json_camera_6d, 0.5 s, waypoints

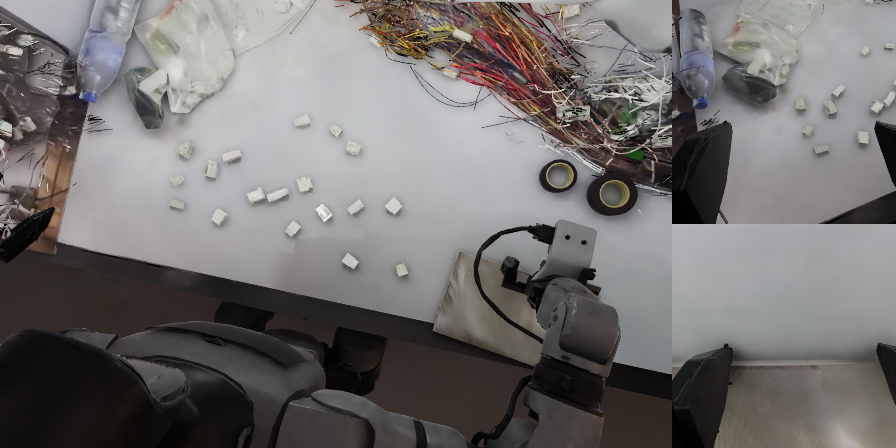R 297 71 659, 22 -15 96, 94 30 -17, 80. L -378 -33 535, 50 -68 54, 85 50 -16, 80. Camera 713, -16 -5 -99
{"right": {"position": [0.297, 0.071, 0.659], "rotation": [0.268, -0.940, -0.209, 0.938, 0.305, -0.166], "gripper": 0.080}, "left": {"position": [-0.378, -0.033, 0.535], "rotation": [0.160, -0.542, -0.825, 0.854, 0.496, -0.160], "gripper": 0.080}}

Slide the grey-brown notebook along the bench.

{"right": {"position": [0.293, 0.101, 0.656], "rotation": [0.326, -0.922, -0.210, 0.918, 0.361, -0.161], "gripper": 0.080}, "left": {"position": [-0.378, -0.033, 0.535], "rotation": [0.161, -0.542, -0.825, 0.854, 0.496, -0.159], "gripper": 0.080}}
